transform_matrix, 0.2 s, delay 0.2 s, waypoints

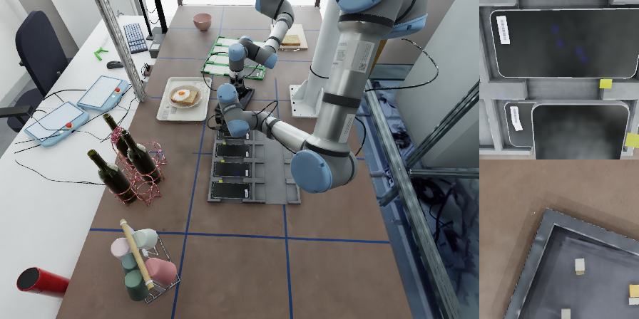R 428 27 21, 0 0 -100, 100 5 -1, 16. L 443 279 86, -1 -35 -94, 100 -1 -1, 76. Camera 369 1127 995, 3 -58 -82, -100 -4 -1
right matrix: -0.047 0.999 -0.005 0.428 0.999 0.047 -0.002 0.027 -0.002 -0.005 -1.000 0.021; gripper: 0.016
left matrix: 0.006 1.000 -0.011 0.443 0.937 -0.010 -0.349 0.279 -0.349 -0.009 -0.937 0.086; gripper: 0.076

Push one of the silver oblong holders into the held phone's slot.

right matrix: -0.047 0.999 -0.004 0.427 0.999 0.047 -0.004 0.027 -0.004 -0.004 -1.000 0.018; gripper: 0.015
left matrix: 0.020 1.000 -0.013 0.443 0.936 -0.023 -0.351 0.279 -0.351 -0.006 -0.936 0.087; gripper: 0.036
